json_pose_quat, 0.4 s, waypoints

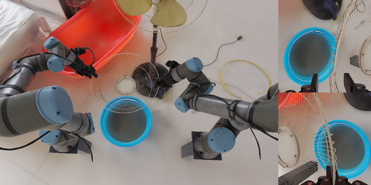R 323 -108 575, 3 52 -85, -4 -85 -52, 4. L 370 283 580, -9 -53 -84, -10 -84 54, 44. Camera -158 -13 1544, 41 1 -91, 4 -100 1
{"right": {"position": [0.323, -0.108, 0.575], "rotation": [0.273, -0.962, 0.025, -0.008], "gripper": 0.004}, "left": {"position": [0.370, 0.283, 0.580], "rotation": [0.279, 0.958, -0.063, -0.031], "gripper": 0.044}}

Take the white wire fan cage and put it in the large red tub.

{"right": {"gripper": 0.000}, "left": {"position": [0.370, 0.273, 0.566], "rotation": [0.280, 0.958, -0.057, -0.034], "gripper": 0.043}}
